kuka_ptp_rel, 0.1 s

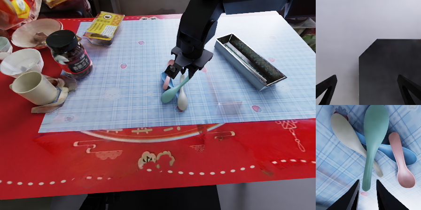R joints -92 18 108 -83 -47 67 44, 548 -73 68, 5 -4 -100, 67 75 0, 26. L joints -25 -8 1 63 7 -5 -18, 219 274 -383, 35 0 -94, 0 -100 0, 99. Torso joints 120. Base. Camera 221 27 422, 50 0 -86, -1 -100 -1

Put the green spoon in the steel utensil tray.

R: PTP_REL {A1 0.33, A2 -0.09, A3 0.00, A4 0.07, A5 0.26, A6 -0.17, A7 0.00}
R: GRIP(28.0)
